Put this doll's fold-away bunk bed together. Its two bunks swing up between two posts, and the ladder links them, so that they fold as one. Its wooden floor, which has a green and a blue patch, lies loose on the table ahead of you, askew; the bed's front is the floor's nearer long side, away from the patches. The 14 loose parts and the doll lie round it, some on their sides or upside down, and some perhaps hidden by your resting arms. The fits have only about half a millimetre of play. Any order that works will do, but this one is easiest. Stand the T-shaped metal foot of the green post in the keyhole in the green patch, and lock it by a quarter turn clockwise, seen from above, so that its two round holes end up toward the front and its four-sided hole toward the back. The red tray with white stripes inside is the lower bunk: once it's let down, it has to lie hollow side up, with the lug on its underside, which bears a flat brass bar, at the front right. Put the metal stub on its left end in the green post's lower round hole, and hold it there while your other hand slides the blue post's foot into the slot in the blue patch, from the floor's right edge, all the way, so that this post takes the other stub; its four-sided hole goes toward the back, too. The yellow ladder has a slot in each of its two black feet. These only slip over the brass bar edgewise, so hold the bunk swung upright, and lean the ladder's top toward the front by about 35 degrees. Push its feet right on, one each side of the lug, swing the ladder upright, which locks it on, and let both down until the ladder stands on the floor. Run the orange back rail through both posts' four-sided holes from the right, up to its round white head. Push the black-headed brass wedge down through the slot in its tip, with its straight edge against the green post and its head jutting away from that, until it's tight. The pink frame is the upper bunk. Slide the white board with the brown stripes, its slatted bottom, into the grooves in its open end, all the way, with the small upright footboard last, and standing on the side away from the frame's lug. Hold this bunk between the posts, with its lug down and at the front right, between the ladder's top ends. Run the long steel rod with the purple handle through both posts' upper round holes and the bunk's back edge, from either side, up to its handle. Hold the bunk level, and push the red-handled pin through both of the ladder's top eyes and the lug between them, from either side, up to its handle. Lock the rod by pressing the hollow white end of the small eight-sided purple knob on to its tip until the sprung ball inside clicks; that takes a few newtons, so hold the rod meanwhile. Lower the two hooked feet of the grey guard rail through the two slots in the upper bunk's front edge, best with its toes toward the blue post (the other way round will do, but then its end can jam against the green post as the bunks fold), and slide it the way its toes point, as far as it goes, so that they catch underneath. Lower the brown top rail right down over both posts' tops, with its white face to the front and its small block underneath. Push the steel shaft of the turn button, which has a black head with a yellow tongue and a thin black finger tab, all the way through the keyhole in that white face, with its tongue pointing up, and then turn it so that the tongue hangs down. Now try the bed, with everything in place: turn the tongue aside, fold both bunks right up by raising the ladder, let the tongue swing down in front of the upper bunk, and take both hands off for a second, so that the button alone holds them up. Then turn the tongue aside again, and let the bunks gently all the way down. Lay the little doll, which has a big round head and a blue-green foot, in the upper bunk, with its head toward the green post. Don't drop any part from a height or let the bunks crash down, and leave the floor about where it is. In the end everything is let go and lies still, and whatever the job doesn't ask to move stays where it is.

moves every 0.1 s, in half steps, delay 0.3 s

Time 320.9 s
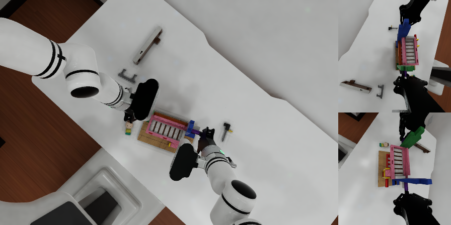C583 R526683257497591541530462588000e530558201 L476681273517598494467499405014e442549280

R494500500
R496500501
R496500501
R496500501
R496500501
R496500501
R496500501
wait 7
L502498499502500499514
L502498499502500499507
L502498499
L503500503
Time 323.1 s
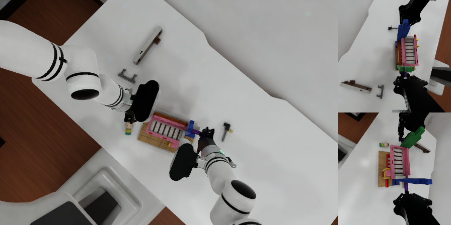C583 R526683257497591541530462588000e530558200 L476681273517598494467500405021e443548279

R544492466501510502500 L476456529504502501500
R557486449503522505500 L458472549509504505500
R552494454499520502500 L459488537506500508500
R545496456498518501500 L468514533504502507500
R530492456499518504500 L465536544507504506500
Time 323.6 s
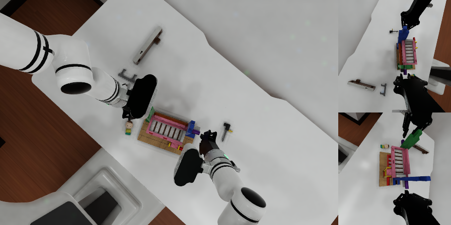C583 R528681254493590543533462586000e533557197 L475674277519598496466503406025e440542280

R541492447499522504500 L453548550508504508500
R536498458498516501500 L461534529506502508500
R535498456498516501500 L465532530506502508500
R531494455499518504500 L462540540506504508500
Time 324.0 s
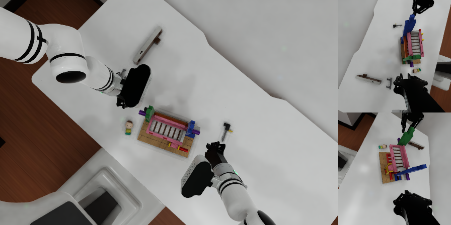C583 R532679247493589545545463581000e541557185 L471677286516599501464507407025e438544282

R539496440498522506500 L453548550508504510500
R532498457497514503500 L461536531504502509500
R530498456497514503500e507490467 L463536529504502507500
R531492455499518504500 L460542539508504508500
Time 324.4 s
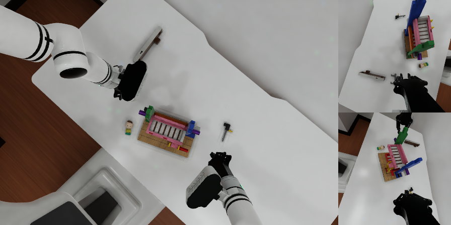C583 R534677240493588546556465575000e546558174 L466683294514599507461512409025e438550283

R534496443498522506500 L454546541508504510500
R530502452495516503500 L467532524504504507500
R526498459497514503500 L471532517502500507500
R524496459497514503500 L475534516500502506500
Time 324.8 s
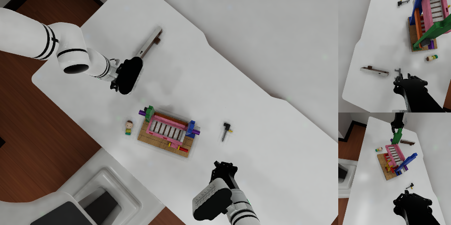C583 R537675233493587548565467569000e548557165 L462691303511599512458516410025e437557285

R527500455495514503500 L474534512500502506500
R523502463498510501500 L475528510
R520502470498508499500 L476522504
R518502472496508501500 L479520501
